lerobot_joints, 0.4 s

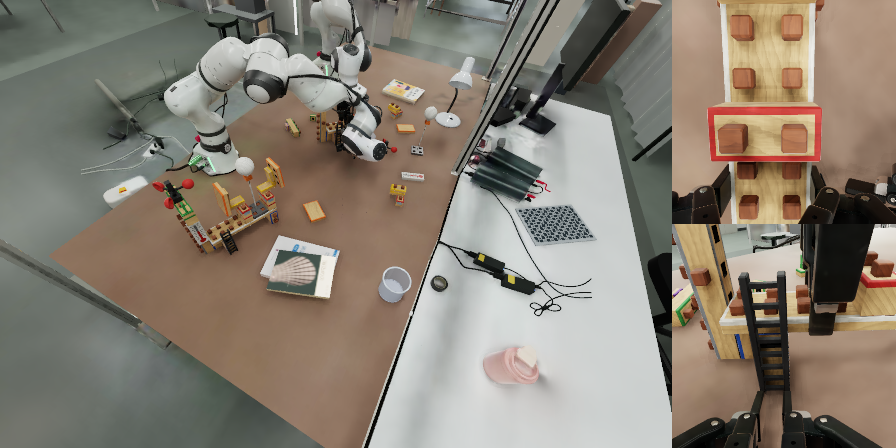R joints 2 52 24 -94 32 106 -137, 426 -147 30, -68 53 -50, 62 79 -1, 19. L joints -73 43 19 -90 -17 129 -97, 384 -57 71, 0 -1 -100, 77 -64 1, 64. Camera 865 -1173 860, -23 55 -80, 89 46 6
{"right_j1.pos": 2.1, "right_j2.pos": 52.5, "right_j3.pos": 23.7, "right_j4.pos": -93.7, "right_j5.pos": 31.7, "right_j6.pos": 105.6, "right_j7.pos": -137.4, "right_grip.pos": 21, "left_j1.pos": -73.3, "left_j2.pos": 42.6, "left_j3.pos": 18.6, "left_j4.pos": -90.3, "left_j5.pos": -16.8, "left_j6.pos": 129.5, "left_j7.pos": -97.3, "left_grip.pos": 72}

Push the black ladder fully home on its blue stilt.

{"right_j1.pos": 1.4, "right_j2.pos": 52.2, "right_j3.pos": 23.5, "right_j4.pos": -92.5, "right_j5.pos": 31.5, "right_j6.pos": 104.2, "right_j7.pos": -137.1, "right_grip.pos": 21, "left_j1.pos": -73.3, "left_j2.pos": 42.7, "left_j3.pos": 18.5, "left_j4.pos": -90.3, "left_j5.pos": -16.8, "left_j6.pos": 129.4, "left_j7.pos": -97.3, "left_grip.pos": 86}
